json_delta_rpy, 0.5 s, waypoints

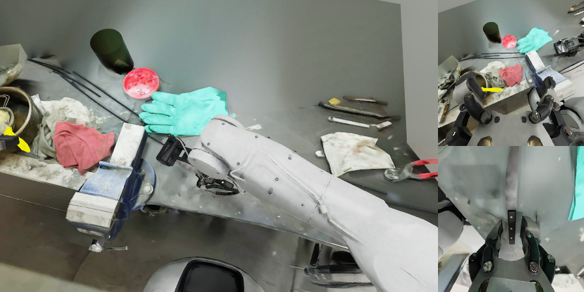R 413 78 15, 3 14 -99, 98 -22 -1, 38. L 356 449 278, 77 -30 -56, -37 -93 -1, 120. Camera 236 4 719, 35 9 -93, 24 -97 0

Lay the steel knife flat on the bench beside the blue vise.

{"right": {"position": {"x": 0.0, "y": 1.0, "z": 47.2}, "grip": 0.35}}
